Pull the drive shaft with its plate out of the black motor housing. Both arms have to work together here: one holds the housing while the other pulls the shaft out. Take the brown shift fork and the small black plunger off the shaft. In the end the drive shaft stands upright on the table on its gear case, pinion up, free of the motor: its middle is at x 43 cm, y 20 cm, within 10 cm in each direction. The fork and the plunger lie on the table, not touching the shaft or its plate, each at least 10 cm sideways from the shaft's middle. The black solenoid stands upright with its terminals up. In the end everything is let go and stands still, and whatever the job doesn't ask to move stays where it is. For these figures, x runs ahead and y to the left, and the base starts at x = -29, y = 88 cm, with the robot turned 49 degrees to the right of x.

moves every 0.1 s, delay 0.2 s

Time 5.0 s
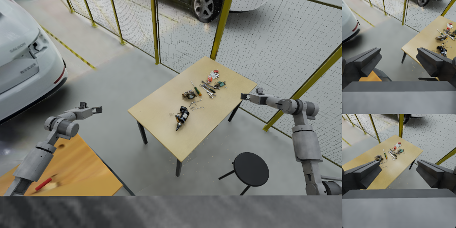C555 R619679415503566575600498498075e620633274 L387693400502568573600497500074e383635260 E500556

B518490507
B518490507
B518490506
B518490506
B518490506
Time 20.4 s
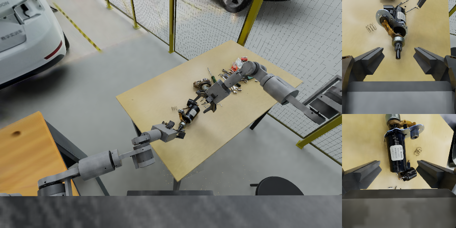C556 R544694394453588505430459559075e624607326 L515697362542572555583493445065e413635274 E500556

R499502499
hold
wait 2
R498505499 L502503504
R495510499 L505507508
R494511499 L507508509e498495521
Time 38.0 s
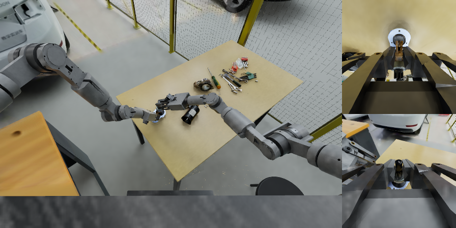C556 R485689399428558538546500589015e588623302 L482705388526582551411500546016e425565339 E500556

L495496489
L494496490
L494496491
L495496490
L496497489
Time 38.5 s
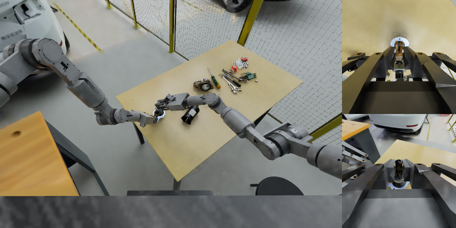C556 R484689398427558538546500589015e587623302 L479703382526582551411500546016e423562340 E500556

L499498489
L501499488500501500490
Re505501503 L504500489499502501490
Re505501503 L506502490497503502490
L508502490497504502490
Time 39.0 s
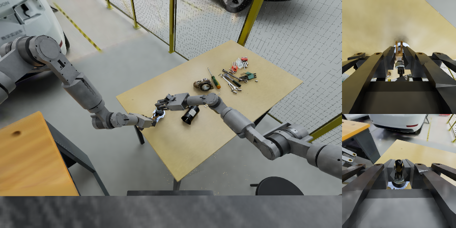C556 R485689398427558538546500589015e588623302 L478702376527582550412500547016e423561340 E500556

L508502491497503502490
L508503491497503502490
L509503490497504502490
L508502490497503502490
L508502491498503502490
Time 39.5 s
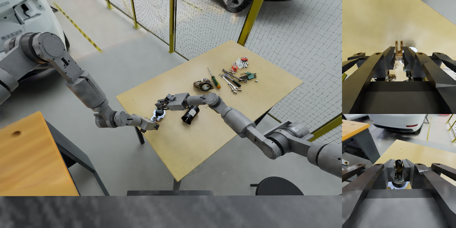C556 R485689399428558538546500589015e588623303 L483703370527586544415500553016e428558339 E500556

L509503491498504503490
L508503491497504503490
L509502490497503502490
L509502491497503502490
L508502491497503502490
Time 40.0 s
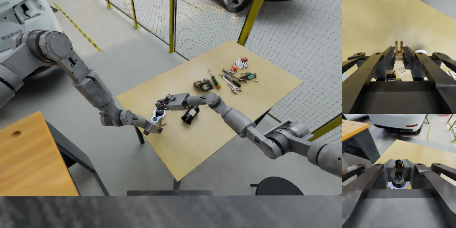C556 R485689399428558538546500589015e589623303 L487704365526589537419499559016e435556336 E500556

L508502491497503502490
L508503490497504502490
L508503491497504502490
L508503491497503502490
L508504491498503502490
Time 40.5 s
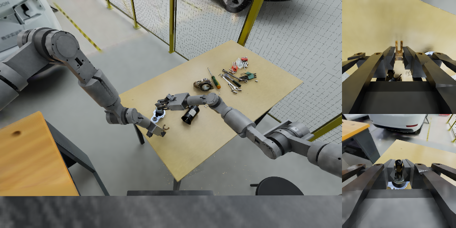C556 R485689399428558538546500589015e589623303 L492705359525592530423500564016e441554334 E500556

L506508494498503502490
L504511496498502502490
L501510498
L500510498
L500508500
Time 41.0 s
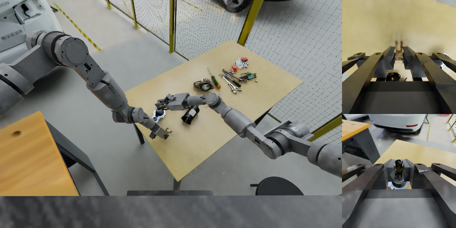C556 R485689399428558538546500589015e589623303 L495708356523594525426500568016e446555330 E500556

Re505500503 L499507500
Re505501503 L499504500500500500527
L500502500500500500527
L500501501500500500523
L500501500500500500507
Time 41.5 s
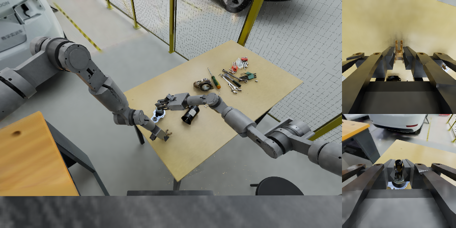C556 R485688399428558538546500589015e590623304 L495712356523594525426500568027e446558330 E500556

hold
hold
hold
L500495500
L500491500
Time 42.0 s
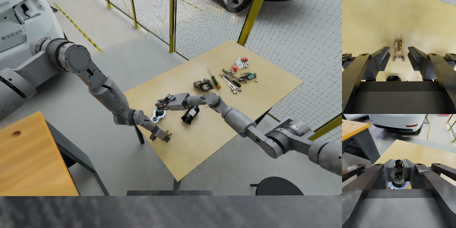C556 R485688399428558538546500589015e590623304 L495712356523594525427500568041e446558330 E500556

L500492501
L500493501
L500493500
L500493500
L501495500
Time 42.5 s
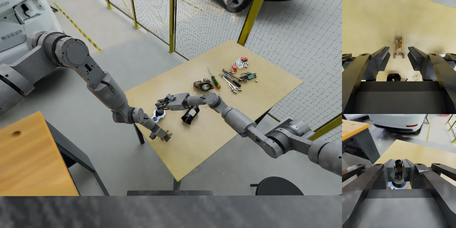C556 R485688399428558538546500589015e590623304 L495708356523594525427500568041e447555330 E500556

L501495501
L500495500
L500496500
L500496500
L500496500
